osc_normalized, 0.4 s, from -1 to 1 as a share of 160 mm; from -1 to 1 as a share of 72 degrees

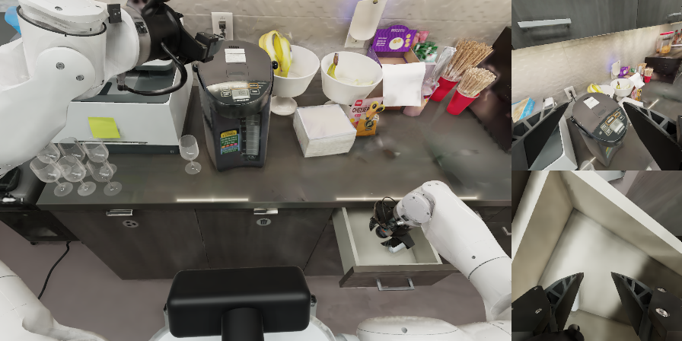R 374 -444 -85, 11 7 -99, 87 47 12, 44. L 514 72 503, 82 -47 -31, -54 -83 -17, 88. Camera -5 1 756, 61 -6 -79, -5 -100 4

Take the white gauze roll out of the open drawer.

[-0.033, -0.252, -0.021, -0.022, 0.042, 0.006, -0.01, 0.000, 0.000, 0.000, 0.000, 0.000, 0.000, -1.00]
